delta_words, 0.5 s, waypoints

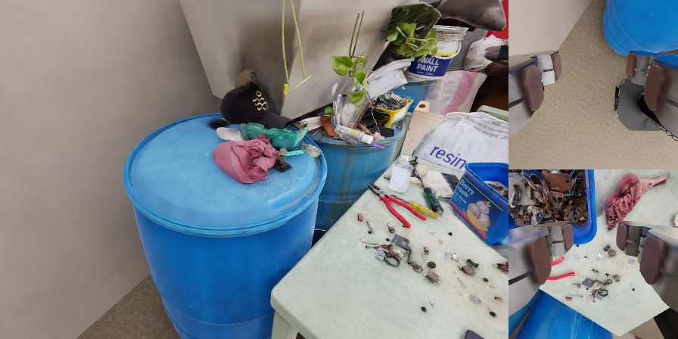R 675 380 431, 0 100 1, -7 1 -100, 72. L -511 307 212, 2 96 30, 100 -2 0, 102. Base. Camera 578, 0 56 83, 100 0 0

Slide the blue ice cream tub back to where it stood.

R right 17 down 2 away 1 close 1 L right 1 tipaway 0 B500500500
